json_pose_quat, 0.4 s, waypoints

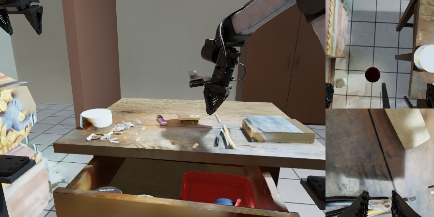R 326 -130 67, 1 23 -97, 94 -34 -7, 25. L 282 452 313, 47 2 -88, 2 -100 -1, 94. Camera -409 -67 287, 95 12 -29, 13 -99 0
{"right": {"position": [0.326, -0.130, 0.067], "rotation": [0.091, -0.817, -0.565, -0.068], "gripper": 0.025}, "left": {"position": [0.282, 0.452, 0.313], "rotation": [0.005, -0.970, -0.011, -0.242], "gripper": 0.094}}

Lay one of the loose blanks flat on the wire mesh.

{"right": {"position": [0.342, -0.184, 0.105], "rotation": [0.113, -0.808, -0.557, -0.155], "gripper": 0.015}, "left": {"position": [0.281, 0.451, 0.313]}}
